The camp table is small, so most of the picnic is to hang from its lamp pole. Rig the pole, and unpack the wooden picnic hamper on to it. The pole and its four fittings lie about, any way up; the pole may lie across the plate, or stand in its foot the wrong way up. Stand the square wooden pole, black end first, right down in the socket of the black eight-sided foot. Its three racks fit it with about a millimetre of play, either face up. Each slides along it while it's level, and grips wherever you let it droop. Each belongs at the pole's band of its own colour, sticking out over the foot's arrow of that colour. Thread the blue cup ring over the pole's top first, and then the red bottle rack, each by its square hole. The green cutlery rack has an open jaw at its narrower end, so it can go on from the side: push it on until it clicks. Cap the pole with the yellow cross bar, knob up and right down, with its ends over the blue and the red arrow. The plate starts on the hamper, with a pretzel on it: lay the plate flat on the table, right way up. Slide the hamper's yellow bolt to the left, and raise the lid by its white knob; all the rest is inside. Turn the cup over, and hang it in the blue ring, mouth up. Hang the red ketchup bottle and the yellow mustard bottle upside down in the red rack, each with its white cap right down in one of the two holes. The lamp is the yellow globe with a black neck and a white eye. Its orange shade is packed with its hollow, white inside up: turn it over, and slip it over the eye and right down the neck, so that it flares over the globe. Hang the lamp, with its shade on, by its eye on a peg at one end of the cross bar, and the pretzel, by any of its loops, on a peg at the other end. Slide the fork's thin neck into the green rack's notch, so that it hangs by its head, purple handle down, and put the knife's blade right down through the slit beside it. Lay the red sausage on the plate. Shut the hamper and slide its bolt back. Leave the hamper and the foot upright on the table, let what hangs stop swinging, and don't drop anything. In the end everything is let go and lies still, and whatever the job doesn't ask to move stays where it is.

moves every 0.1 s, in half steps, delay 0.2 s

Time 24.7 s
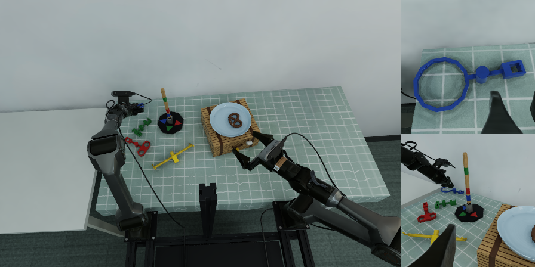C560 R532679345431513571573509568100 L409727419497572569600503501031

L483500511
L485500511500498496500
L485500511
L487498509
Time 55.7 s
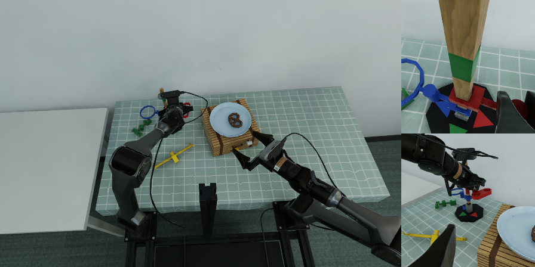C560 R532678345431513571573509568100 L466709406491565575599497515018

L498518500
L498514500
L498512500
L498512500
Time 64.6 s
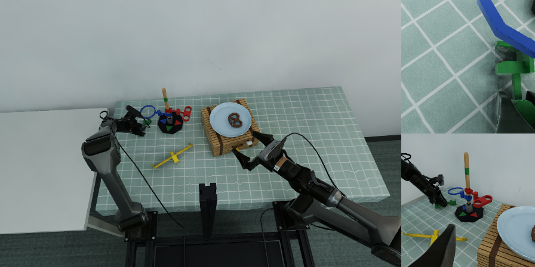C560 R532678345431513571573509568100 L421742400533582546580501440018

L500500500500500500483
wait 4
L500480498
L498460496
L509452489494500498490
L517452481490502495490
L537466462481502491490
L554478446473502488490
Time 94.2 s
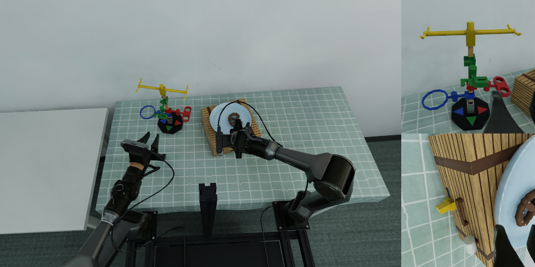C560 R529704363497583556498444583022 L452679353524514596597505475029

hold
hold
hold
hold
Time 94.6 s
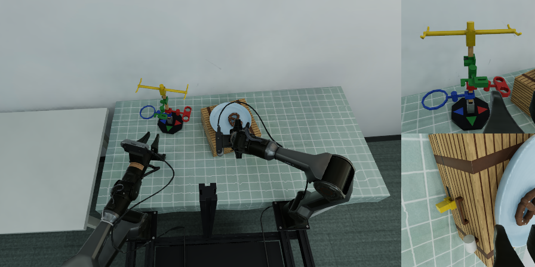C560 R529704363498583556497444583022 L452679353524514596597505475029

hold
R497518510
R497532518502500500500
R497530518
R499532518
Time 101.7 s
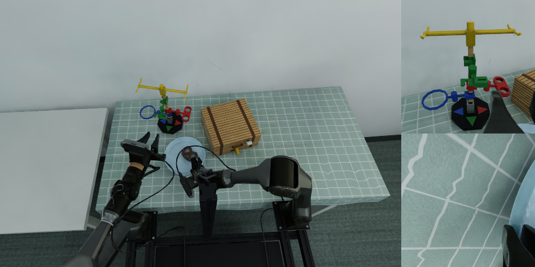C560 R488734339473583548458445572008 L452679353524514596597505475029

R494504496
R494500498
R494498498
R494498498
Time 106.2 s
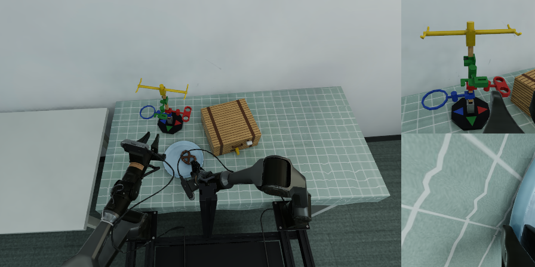C560 R487742339469583546458445572019 L452679353524514596597505475030

R496498496
R498500496
R498500496
R498500496
R498500496
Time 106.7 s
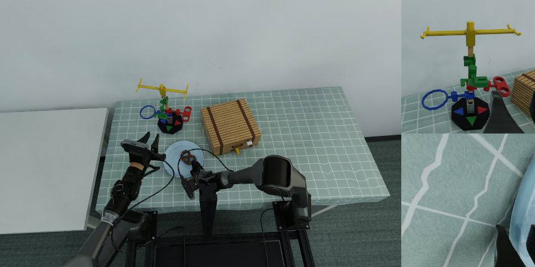C560 R487742339469583546458445572021 L452679353524514596597505475030

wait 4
R507478486
R514458475
R522446473498504502500
R523436482498508506500
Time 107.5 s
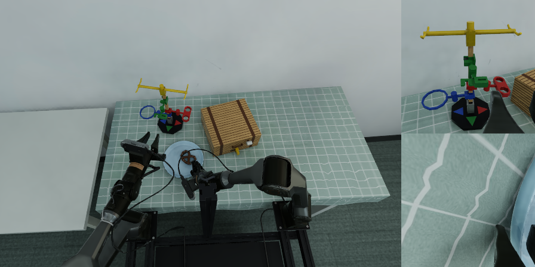C560 R489741337470584545458446573021 L452679353524514596597505475030

R522444499497516510500
R523456514495522514500
R530466526493532518500
R538470537491540521500
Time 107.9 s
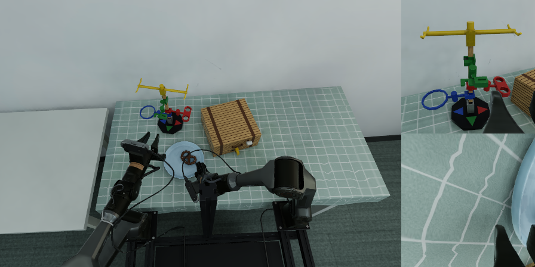C560 R493736334472585544463448577021 L452679353524514596597505475030

R537470539488546525500
R536470536488546525500
R534470534488546527500
R532470532488546527500
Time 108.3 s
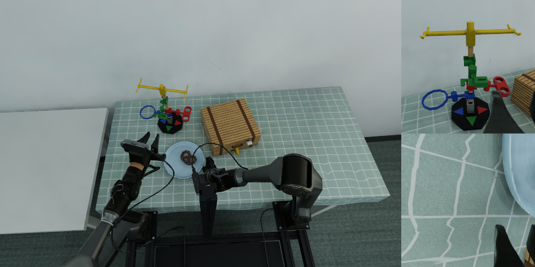C560 R502735339477586546487451586021 L452679353524514596597505475030

R530472532490546529500
R530472530490546529500
R530474528490546529500
R530474528492544528500
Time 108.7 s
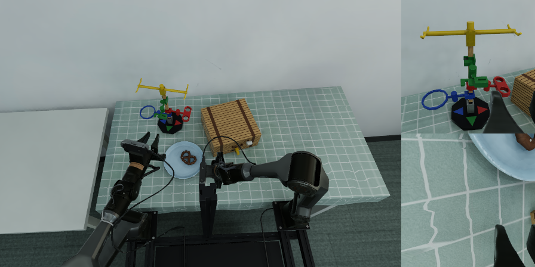C560 R510735343480587546515456589021 L452679353524514596597505475030

R530474526492544528505
R530474526492546528500
R530474524492546528500
R532476524494546528500
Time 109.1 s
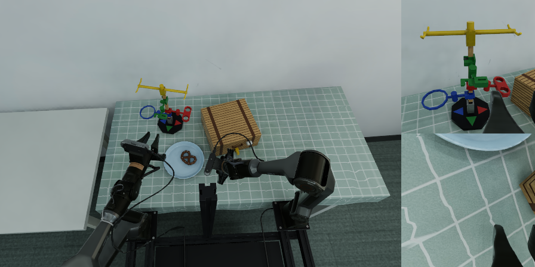C560 R517734346483587546541464584026 L452679353524514596597505475030

R532476524494546528500
R530476526494546528500
R530474526496546528500
R530474524496546528500
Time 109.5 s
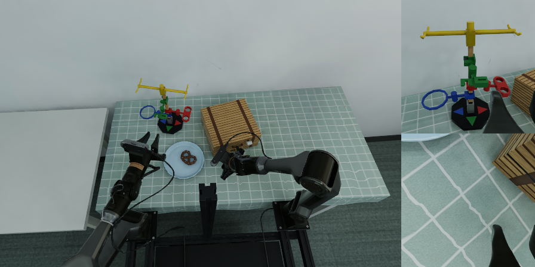C560 R525734349486588546565474571026 L452679353524514596597505475030

R530476524498546528500
R526476524498544528500
R515476519501532522500
R509476519501526520500
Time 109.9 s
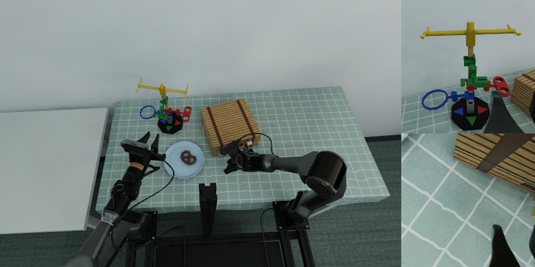C560 R532734351488588546584484552026 L452679353524514596597505475030

R507476517501524518500
R509478517503522518500
R507478517503520516500
R505478516503520516500
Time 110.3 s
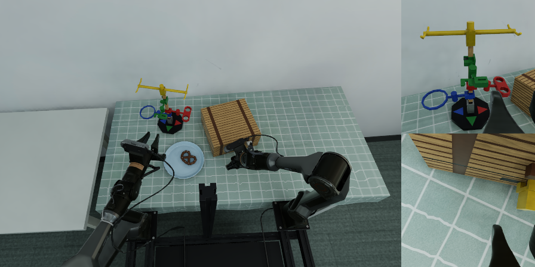C560 R535733352490588546592491539026 L452679353524514596597505475030

R505476518503518516500
R507476517503520516500
R501476514505514514500
R495478512505508510500
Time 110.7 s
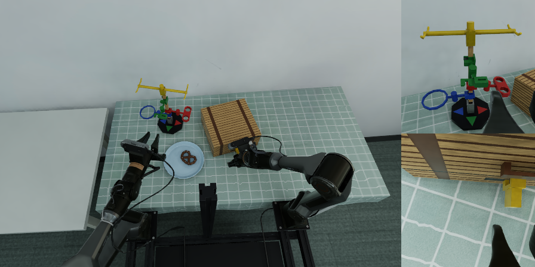C560 R538733353490589546596496528026 L452679353524514596597505475030

R491478511505502508500
R491478513506498506500
R491478513508498507500
R489478513508498507500
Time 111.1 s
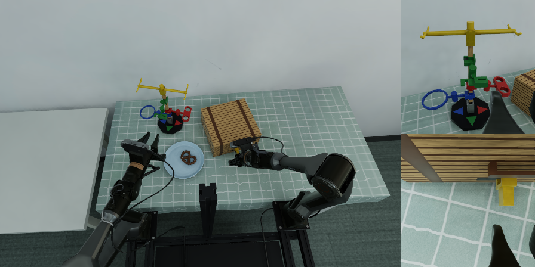C560 R538733353491589545597498524026 L452679353524514596597505475030

R491480509506498504500
R493486508
R495490508
R498496504
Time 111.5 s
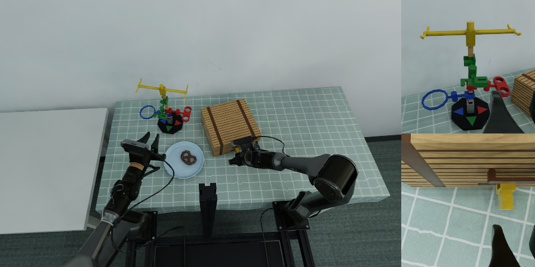C560 R538731354488587547597500524026 L452679353524514596597505475030

hold
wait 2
R497514510
R495528520
R492540526
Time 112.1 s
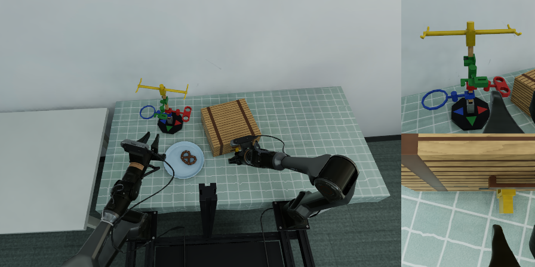C560 R537731355488587548597500525026 L452679353524514596597505475030

R492546526
R493542522
R495538518
R483528507
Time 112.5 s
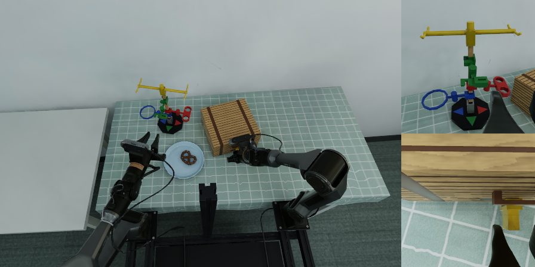C560 R536736359488586549597499526026 L452679353524514596597505475030

R476520498
R472514492
R477512490
R481512491
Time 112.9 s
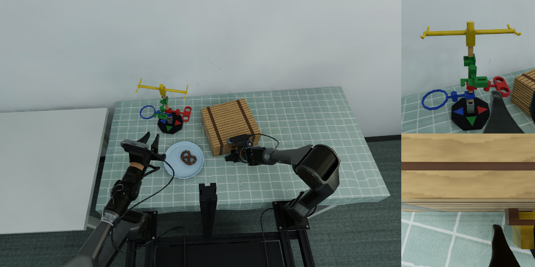C560 R533739360487586549597501525026 L452679353524514596597505475030

R485512491
R487510491
R487510489
R489510491
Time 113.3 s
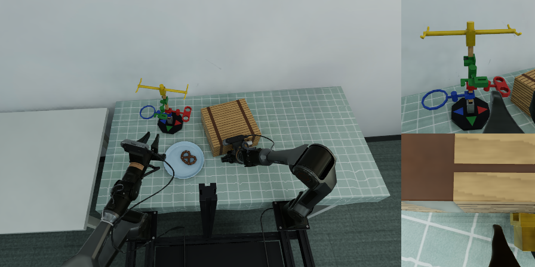C560 R530739360486586549596501526026 L452679353524514596597505475030

R491510491
R493510491
R493510491
R493510491
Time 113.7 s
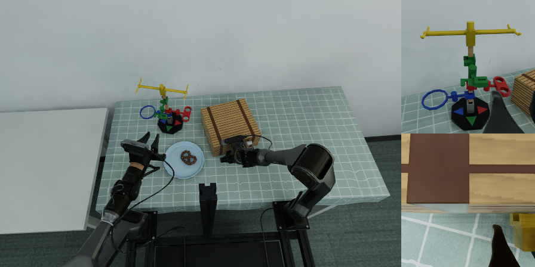C560 R530739360488586549597499525026 L452679353524514596597505475030

R493510491
R493508491
R492506493
R494502496
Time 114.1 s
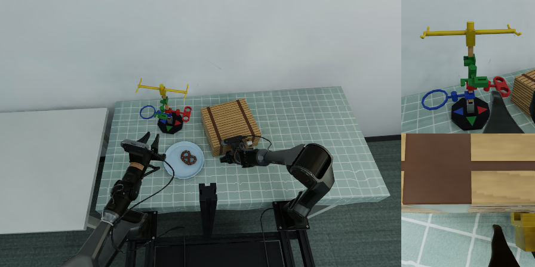C560 R530740359490587549597498524027 L452679353524514596597505475030

R494502496
R494500496
R496500498
hold
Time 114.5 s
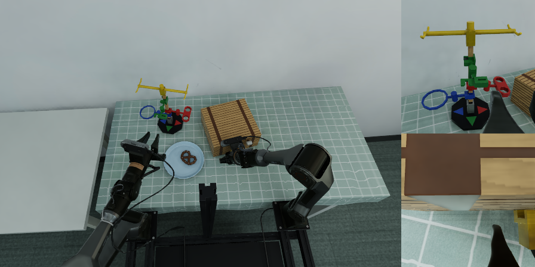C560 R529740359489587548597499524027 L452679353524514596597505475030

hold
R503482490
R509466481500496502500
R520444477
R529430480502500498500
R549420493502502496508
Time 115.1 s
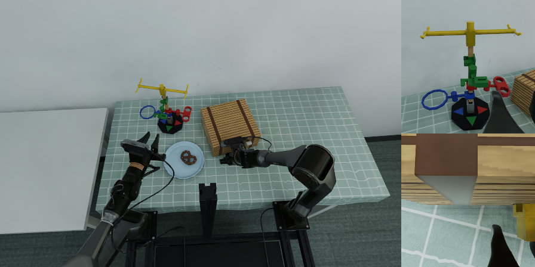C560 R529737356487587547597501526027 L452679353524514596597505475030

R572418503501504492508
R597422517499506488509
R607428523497508488506
R601438525499508490500
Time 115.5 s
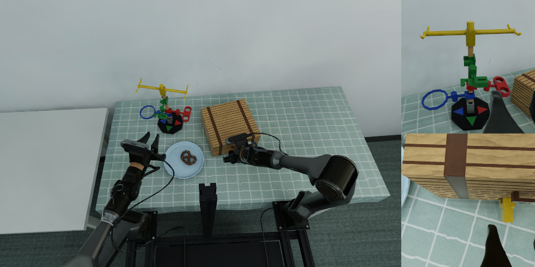C560 R534723355483586548596503528036 L452679353524514596597505475030

R589446522499506492500
R563468512498504494500
R544484501496504494500
R530496494494504494500
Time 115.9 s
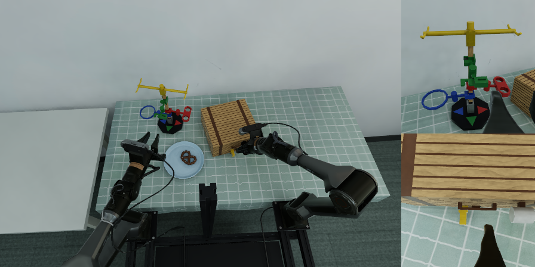C560 R545714360484585550596502527039 L452679353524514596597505475030

R526498494494506494500
R526498496494506494500
R524498496496506494500
R520498495496504496500
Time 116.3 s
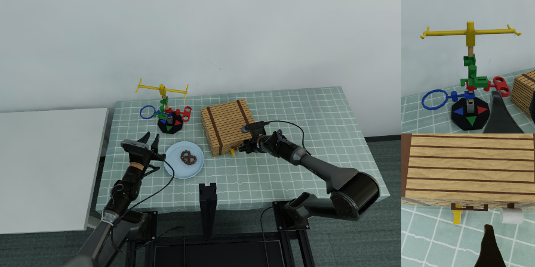C560 R546714360485586549596501527039 L452679353524514596597505475030

R512500497
R506500498
hold
hold
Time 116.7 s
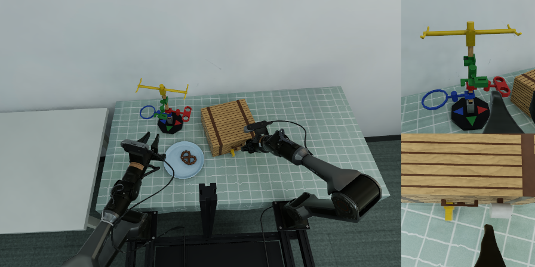C560 R548714360488587548597500525039 L452679353524514596597505475030

hold
R493518510
R489534515500502500500
R489536517
R491540517
R493540516
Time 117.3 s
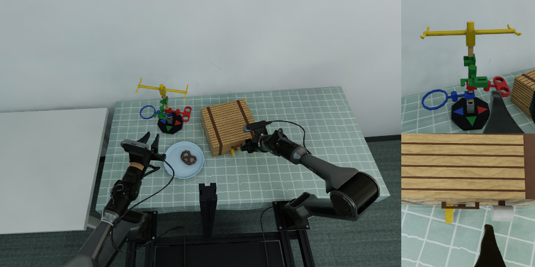C560 R547716361488587548597500524039 L452679353524514596597505475030

R495540514
R497532512
R497528510
R499528508
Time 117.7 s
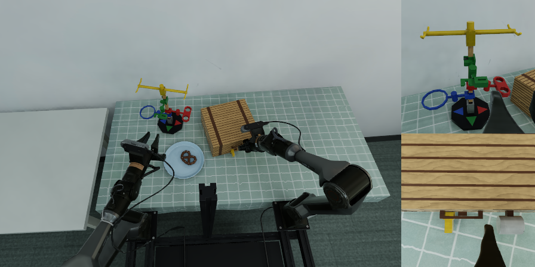C560 R546720364488587548597500524039 L452679353524514596597505475030

R499528508
R499528508
R499528508
R500524506
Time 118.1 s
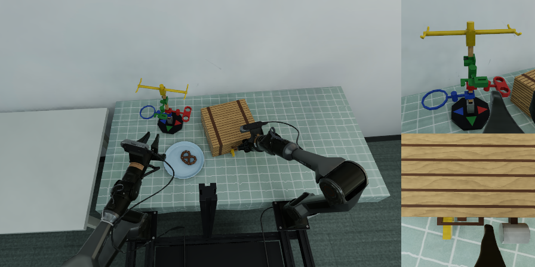C560 R546723365488587549597500524039 L452679353524514596597505475030

R500520502
R502516500
R502514500
R500514500
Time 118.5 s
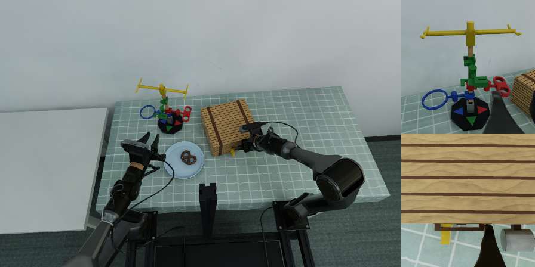C560 R546724366488587549597500524039 L452679353524514596597505475030

R500512500
R500510500
R500506500
hold
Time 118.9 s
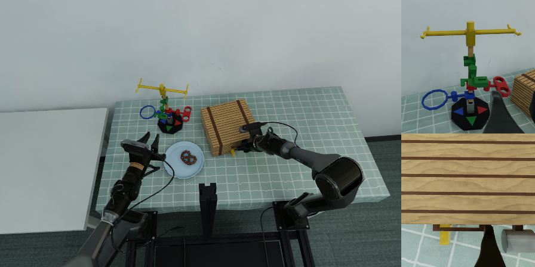C560 R546725366488587548597500524039 L452679353524514596597505475030

R500500500500502500460
R500500500500502500460
R500500500500502500475
R500500500500502500479
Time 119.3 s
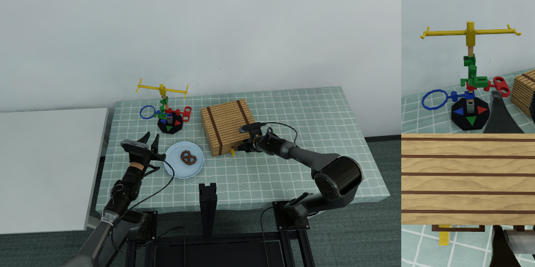C560 R546726366488587548597500524022 L452679353524514596597505475030

R500500500500502500479
R500500500500502500479
hold
hold
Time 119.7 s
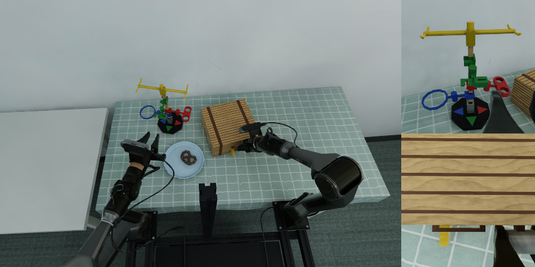C560 R546726366488587548597500524022 L452679353524514596597505475030

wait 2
R497474508502502500490
R495446516506502502490
R492416530510500503490
R489388543514500505490
R486372559518502507490
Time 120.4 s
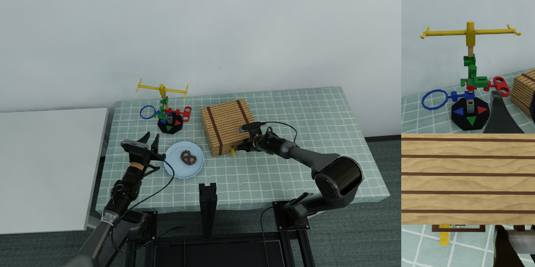C560 R546723366489587548597498524022 L452679353524514596597505475030

R481362573521502509490
R478362589527502512490
R475362599529502514490
R473378602527502512490
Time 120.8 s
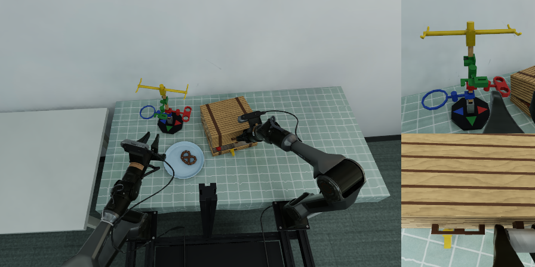C560 R544708374490586550597497525022 L452679353524514596597505475030

R473400598519502509490
R478428587514500507490
R481444579510500505490
R484458565508500505490
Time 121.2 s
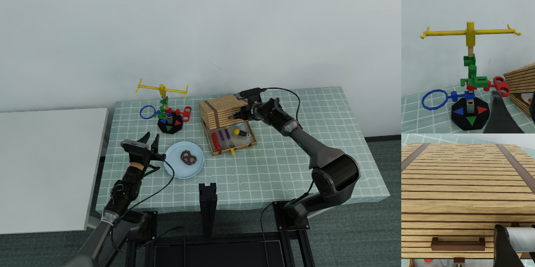C560 R540691391486577562597499524022 L452679353524514596597505475030

R484464565508500505490
R481466571508500505490
R484472565506500502490
R483476567506500502490
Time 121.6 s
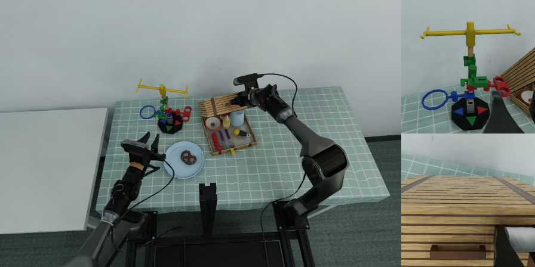C560 R536685403484573566597499524022 L452679353524514596597505475030

R483480571506500502490
R484484565506500502490
R483488569506500502490
R483492567506500502490
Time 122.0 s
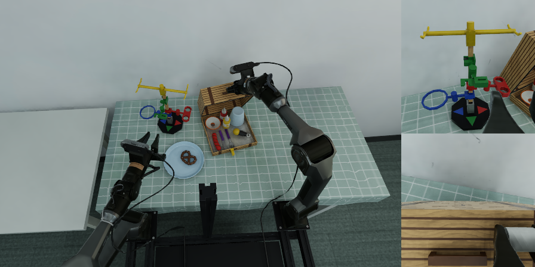C560 R533682415483570569597499524022 L452679353524514596597505475030

R484494563506500502490
R486498553
R489500543504500502490
R492500536
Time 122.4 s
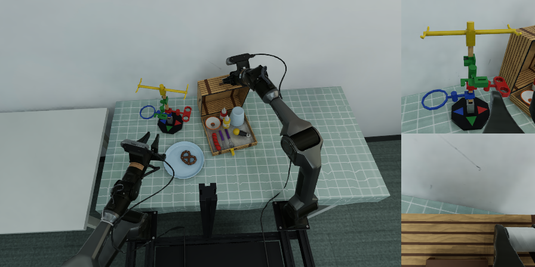C560 R530682427482567572597499524022 L452679353524514596597505475030

R494500528
R497500522502500502490
R497500516
R497500514
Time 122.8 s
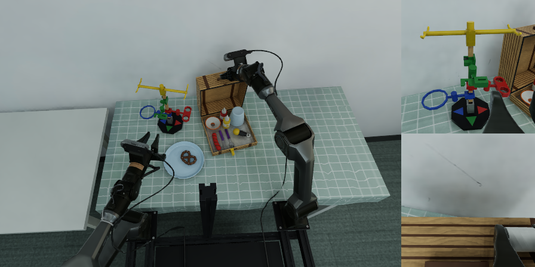C560 R529683432482565573597499524022 L452679353524514596597505475030

R497500516
R497500516
R499498510500500502490
R500498504
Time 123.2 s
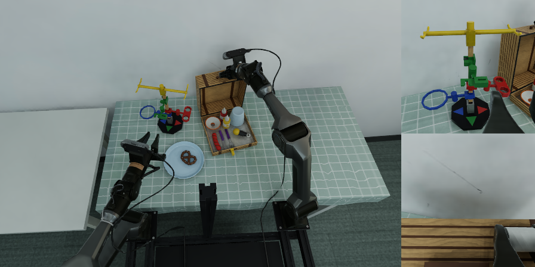C560 R528684436482565574597499524022 L452679353524514596597505475030

hold
R502496500
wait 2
R502496500
R502496498
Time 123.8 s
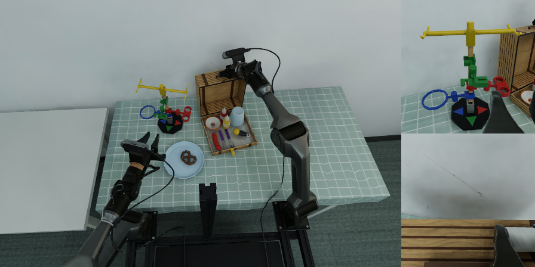C560 R528684436482565574597500524022 L452679353524514596597505475030

R502496498
R502496498
R502496498
R502496498
hold
R502498498500500500519
R502498500500500500519
R502498500500500500515
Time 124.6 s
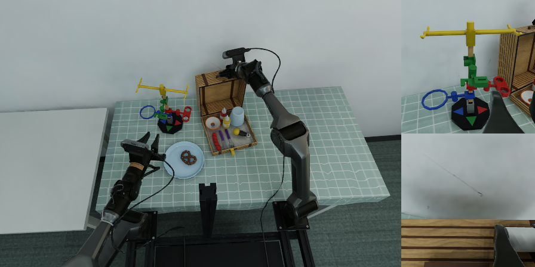C560 R528684436481565574597500524024 L452679353524514596597505475030

R490498495
R488496497
R490496497
R492496497
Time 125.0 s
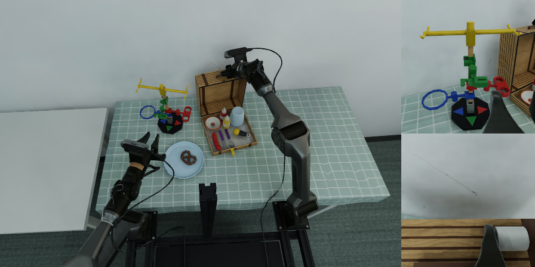C560 R529684436482565574597500523039 L452679353524514596597505475030

R494498500
R496498500
R496498500
R496498500
R496498500
R496498500
R496498500
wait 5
R503486482
R506472464
R510470449496502500500
R516474443494506500500
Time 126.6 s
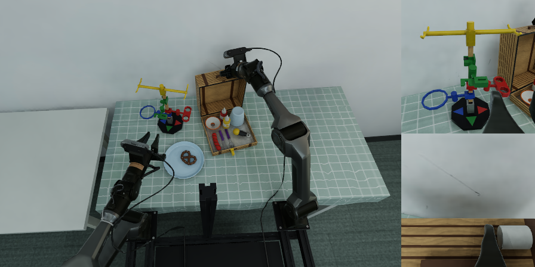C560 R528682434481565574597500524039 L452679353524514596597505475030

R516496437488510499500
R517518433482514497500
R509542430478518495500
R503558432476520494500
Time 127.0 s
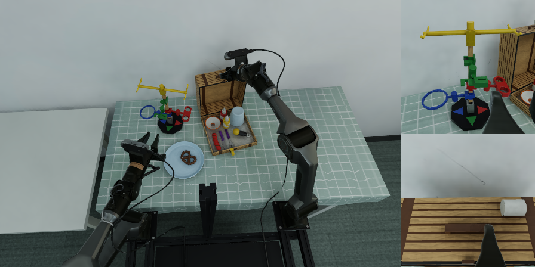C560 R528678424482567572597502522039 L452679353524514596597505475030

R504556444480518495500
R505562452480518495505
R505568456480520493505
R505574456480522493500
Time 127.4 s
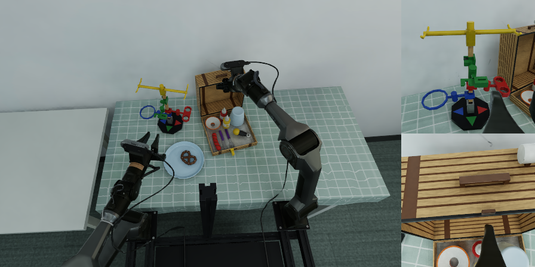C560 R525687413488575565599503515041 L452679353524514596597505475030

R507580454480526495500
R503582454482528497500
R505582456484530497500
R507582458486530497500
